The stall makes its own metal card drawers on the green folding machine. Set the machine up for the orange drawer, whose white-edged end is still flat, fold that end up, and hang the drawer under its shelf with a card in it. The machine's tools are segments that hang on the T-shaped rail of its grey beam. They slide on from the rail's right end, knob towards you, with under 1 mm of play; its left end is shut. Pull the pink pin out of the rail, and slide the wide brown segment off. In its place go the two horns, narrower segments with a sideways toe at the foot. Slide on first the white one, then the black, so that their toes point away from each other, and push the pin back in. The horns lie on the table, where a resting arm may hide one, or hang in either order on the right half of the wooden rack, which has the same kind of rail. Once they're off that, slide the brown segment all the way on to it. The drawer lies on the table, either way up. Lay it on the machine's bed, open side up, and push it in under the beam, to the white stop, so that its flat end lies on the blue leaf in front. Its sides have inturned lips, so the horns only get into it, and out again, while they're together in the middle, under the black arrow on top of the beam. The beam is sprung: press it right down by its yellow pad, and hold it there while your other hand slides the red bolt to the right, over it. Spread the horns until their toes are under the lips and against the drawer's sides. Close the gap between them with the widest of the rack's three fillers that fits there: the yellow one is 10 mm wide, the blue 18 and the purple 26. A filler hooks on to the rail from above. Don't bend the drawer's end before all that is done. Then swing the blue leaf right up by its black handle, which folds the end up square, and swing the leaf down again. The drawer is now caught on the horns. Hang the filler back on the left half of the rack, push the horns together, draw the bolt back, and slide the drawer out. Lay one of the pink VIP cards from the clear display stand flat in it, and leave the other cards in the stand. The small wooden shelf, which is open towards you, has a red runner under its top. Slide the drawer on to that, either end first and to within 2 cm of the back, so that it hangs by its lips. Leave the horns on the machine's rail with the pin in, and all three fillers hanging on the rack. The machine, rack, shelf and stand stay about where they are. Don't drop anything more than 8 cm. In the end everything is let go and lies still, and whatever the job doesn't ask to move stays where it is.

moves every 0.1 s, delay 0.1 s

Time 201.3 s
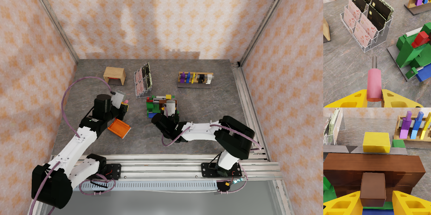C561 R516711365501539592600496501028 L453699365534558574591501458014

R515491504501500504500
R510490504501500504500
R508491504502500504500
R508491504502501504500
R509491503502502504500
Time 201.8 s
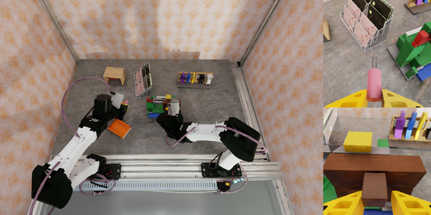C561 R520711365501539592600495501028 L453699365534559574591501458014

R511491504502503504500
R511491504502503504500
R510491504502503504500
R507491504502503504500
R505491504502502504500
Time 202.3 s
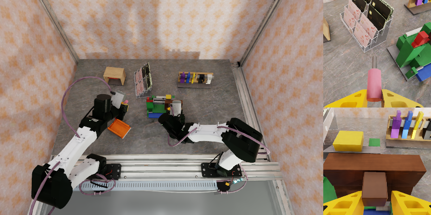C561 R522711365502539592600495500028 L453699365534558574591501458014

R505491504502502504500
R505491504502502504500
R505491504502502504500
R503491503502502504500
R501492503502501503500
R500495502
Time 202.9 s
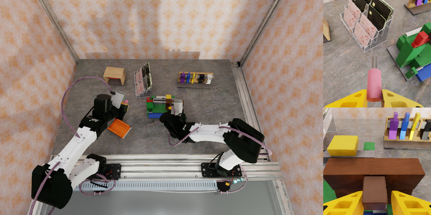C561 R524710366502539592600497499028 L453699365534558574591501458014

R499496501
R499497500
hold
hold
R499500500500500500495
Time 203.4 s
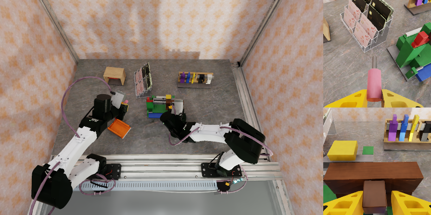C561 R524709366503538593600498498028 L453699365534558574591501458014

R499500500500500500495
R499500500500500500495
R499501500500500500495
R500501500500500500495
R500501500500500500495
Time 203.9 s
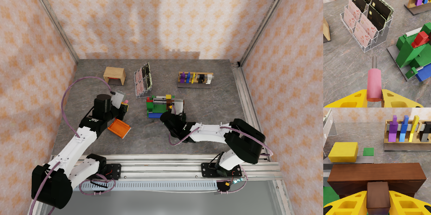C561 R523709366502537593600499498021 L453699365534558574591501458014

R500501499500500499495
R500501499500500499495
R500501500500500500508
hold
hold
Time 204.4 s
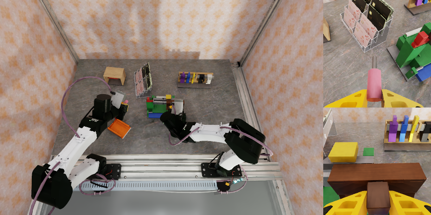C561 R523709366502537593600499498021 L453699365534558574591501458014

hold
R503501500
R507501500
R511500499
R514501499
R516501500
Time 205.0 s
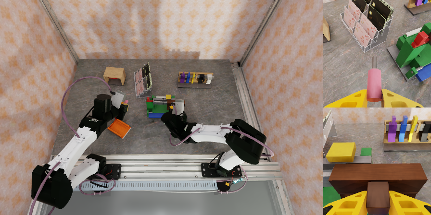C561 R525709366502537593600500498020 L453699365534558574591501458014

R517501500
R516501500
R515501501
R513501501498498499500
R513501501498497499500
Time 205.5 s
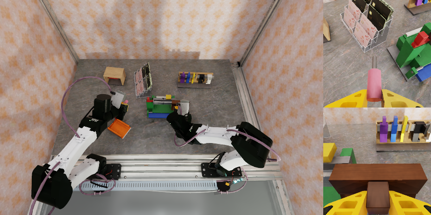C561 R531709365503536593600500496020 L453699365534558574591501458014

R513501501498498498500
R511501501499498498500
R508501501499498498500
R508501501
R505499500
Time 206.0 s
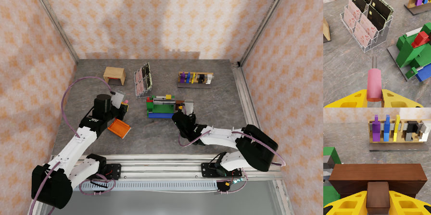C561 R537711365505538592600497496020 L453699365534558574591501458014

R504493501500498502500
R500489502501498504500
R498490503501498504500
R496493502501498503500
R496494502501498502500
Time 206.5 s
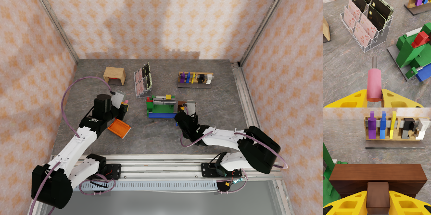C561 R539711365505539592600497496020 L453699365534558574591501458014

R496493502501498502500
R496493502501498502500
R496493502501498502500
R497493502501499502500
R497494502
R498495502
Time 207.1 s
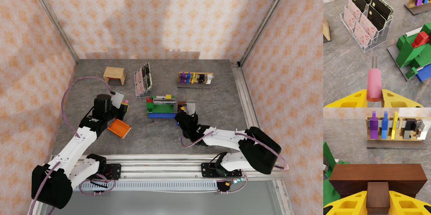C561 R539710365504539592600497497020 L453699365534558574591501458014

R498496502
R498496502
R498496502
R498496502
R498496502
R499497501
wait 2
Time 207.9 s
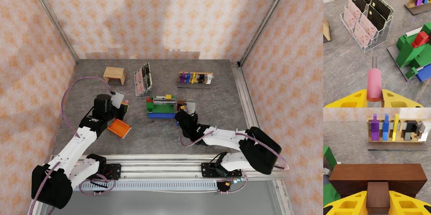C561 R538709365503538592600498497020 L453699365534558574591501458014

hold
R508506490496501497490
R515511481493502493490
R517510478486502496490
R517510480481502500490
R513506484476504506490
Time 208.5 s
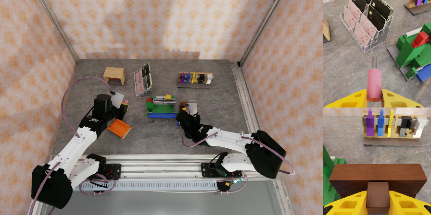C561 R542709361505546589600496497020 L453699365534558574591501458014

R511503488473506511490
R512506490470510513490
R511511489468512514490
R510515488468514514490
R508520489468515514490
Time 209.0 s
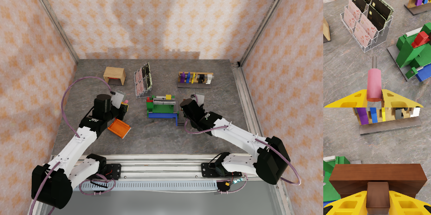C561 R544701363502568574598514484020 L453699365534558574591501458014

R507524488468516514490
R507524488468516514490
R505523489469517515490
R504523489470518515490
R503525488470519515490
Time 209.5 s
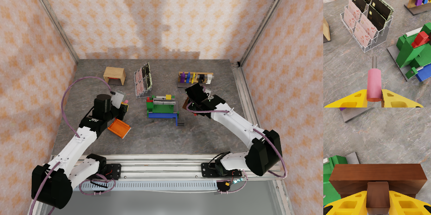C561 R547702365500586551587525458020 L453699365534558574591501458014

R502526487470520515490
R502526487469520515490
R501526487470521515490
R500526487470521515490
R499527486470521516490
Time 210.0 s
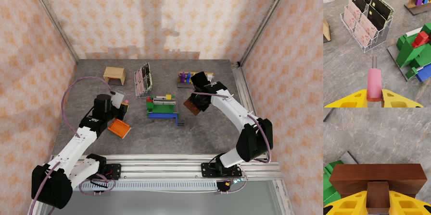C561 R549705368492596528565527429020 L453699365534558574591501458014

R499529485469522516490
R498530485469522516490
R497532485469522517490
R496533484469522517490
R496534485470522517490
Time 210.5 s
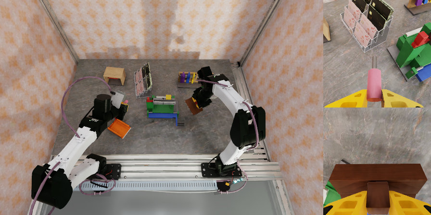C561 R551711371481597513542520411020 L453699365534558574591501458014

R496534486471522516490
R495536488476518514490
R494539492481514512490
R492534488485508509490
R492530483487503507490
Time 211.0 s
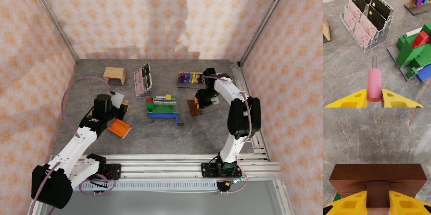C561 R553720375472596505521511403020 L453699365534558574591501458014

R492525479488501506490
R492522476486501506490
R492520476486501505490
R492519477486501505490
R493519477486501505490
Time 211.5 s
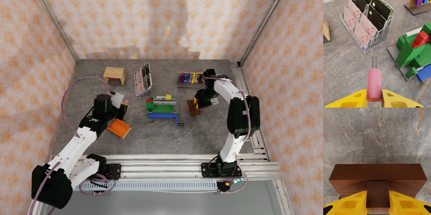C561 R553721375471596505521511403020 L453699365534558574591501458014

R492519477486501505490
R493517479488501505490
R495510483491501503490
R497503489494501502490
R498499493496500501490
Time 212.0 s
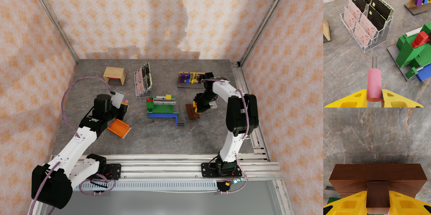C561 R552726371467594497520504402020 L453699365534558574591501458014

R499499494497500500490
R500500495
R501500497
hold
hold
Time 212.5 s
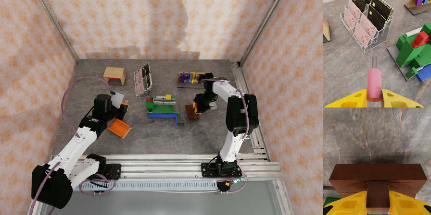C561 R551726370467594494520501402020 L453699365534558574591501458014

hold
R500503502
R500507503502500500490
R500509505
R500508505
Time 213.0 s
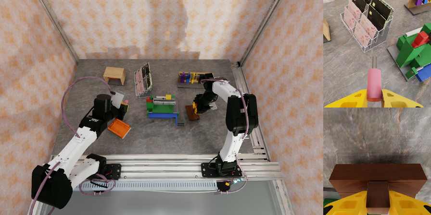C561 R551727369467594493520500402020 L453699365534558574591501458014

R499509505
R499510505
R500511504502500500490
R500509505
R500507507503500500490
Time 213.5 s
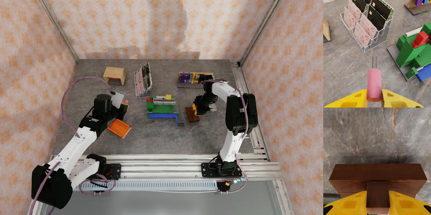C561 R552729368467594491520497402020 L453699365534558574591501458014

R499505507504500500490
R499504507504500500490
R500504507504500500490
R500504506504500500490
R500503506503500500490
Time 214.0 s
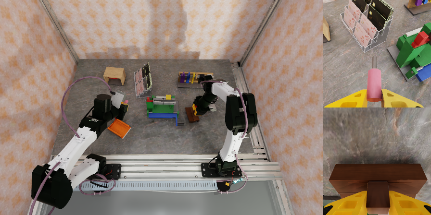C561 R552730369467594492520499402020 L453699365534558574591501458014

R500501504
R500500504
hold
hold
hold
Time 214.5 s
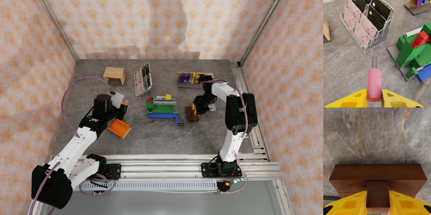C561 R551731370467594494520501402020 L453699365534558574591501458014

R501500500500500500519
R501500500500500500519
R500500500500500500513
hold
hold
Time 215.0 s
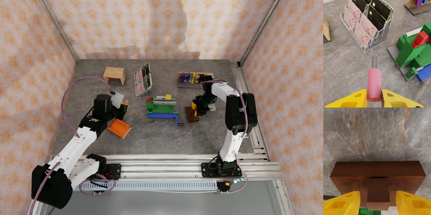C561 R551731370467594494520501402037 L453699365534558574591501458014

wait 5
R502490493498500499500
R503479487495500499500
R506472490497498496500
R509465494501496493500
R514465507510490487500
R519467516517485482500
R519470526523482479500
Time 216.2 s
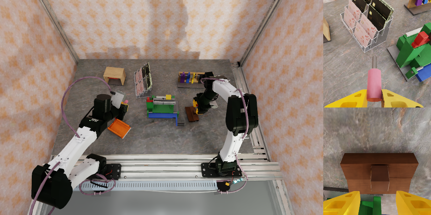C561 R553723372473596498524504403037 L453699365534558574591501458014

R519473531526480478500
R519475533527480477500
R520475537529480477500
R519474538530481477500
R519474537530481477500
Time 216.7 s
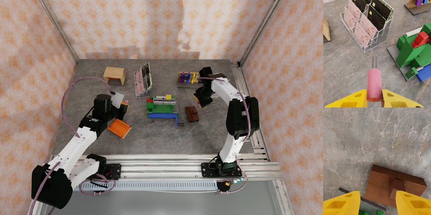C561 R558719381493598518548519414037 L453699365534558574591501458014

R519476536529481477500
R519476536529481476500
R518474538530482476500
R516472538531482476500
R517468540532483476500
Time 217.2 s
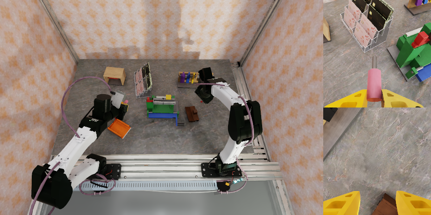C561 R564718389507590543571526434037 L453699365534558574591501458014

R518466541533483477500
R518464541534483477495
R518462540534484477495
R518463539534484477500
R519464539534485477500
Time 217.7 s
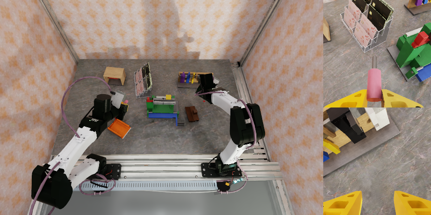C561 R568719398511574567589522460033 L453699365534558574591501458014

R516465537534485478500
R512465536533484479500
R511471533531485480500
R511479529528485481500
R511488523522487483500
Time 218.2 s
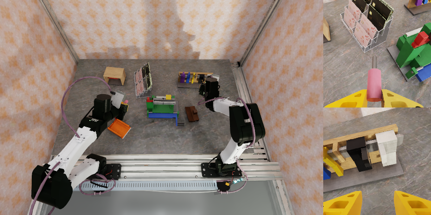C561 R573718407510551586598509483033 L453699365534558574591501458014

R510490519519489485500
R509490514515493490500
R508494509511496493500
R506492507509498496500
R504489506508499497500
